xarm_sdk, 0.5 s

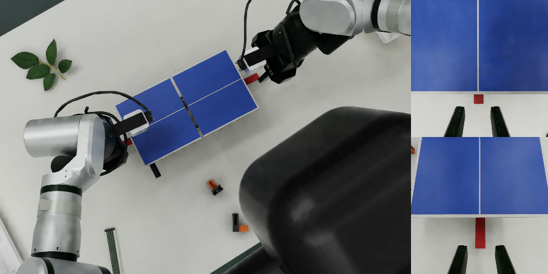R 357 -202 76, 5 52 -85, 99 -10 0, 30. L 397 158 79, -2 -17 -98, -99 11 0, 29. Camera 156 80 1167, 13 -9 -99, -56 -83 0
right.set_servo_cartesian([357.3, -201.6, 75.7, -179.7, -31.3, 84.1])
right.set_gripper_position(299)
left.set_servo_cartesian([396.5, 158.1, 78.8, 180.0, -10.0, -96.5])
left.set_gripper_position(291)

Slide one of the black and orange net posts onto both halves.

right.set_servo_cartesian([357.3, -201.3, 75.8, -179.7, -31.4, 84.1])
right.set_gripper_position(300)
left.set_servo_cartesian([404.5, 168.7, 121.8, 184.1, -9.3, -108.1])
left.set_gripper_position(295)
